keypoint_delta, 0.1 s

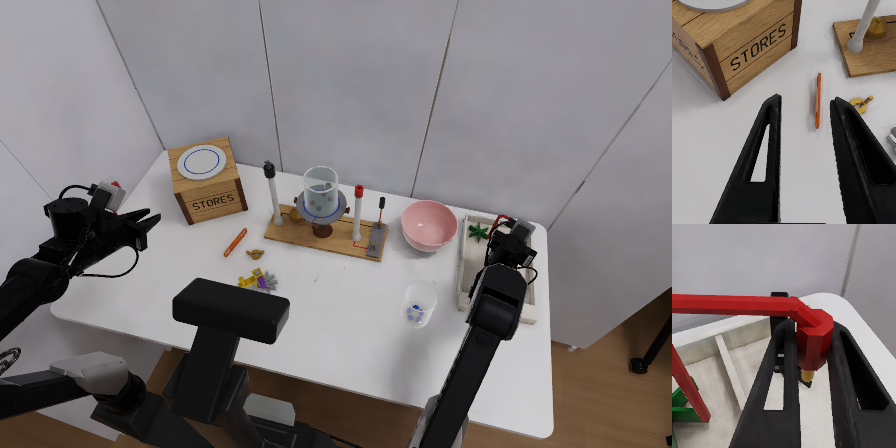R 467 867 607, 62 18 76, 78 1 -63, 14. L -381 688 526, 38 42 83, 91 -1 -41, 28. Camera 965, 0 81 59, 100 0 0

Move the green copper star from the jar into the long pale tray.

R499503501511502490490502507 L500500500504500498496501502
